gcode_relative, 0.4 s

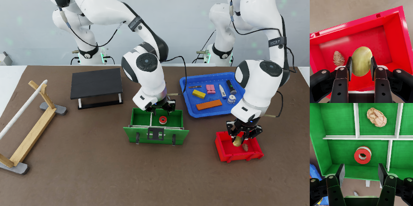R 517 20 73, -8 19 -98, -11 -98 -18, 60. L 651 331 72, 23 -4 -97, -20 -98 0, 32. Camera 1034 -25 847, -60 1 -80, 1 100 1

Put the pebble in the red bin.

T1 G91 G1 X-0.3 Y0.3 Z-0.1 A-0.1 B0.1 C0.0 S60.3
T2 G91 G1 X-0.2 Y-0.2 Z-19.0 A0.0 B0.2 C0.1 S0.1
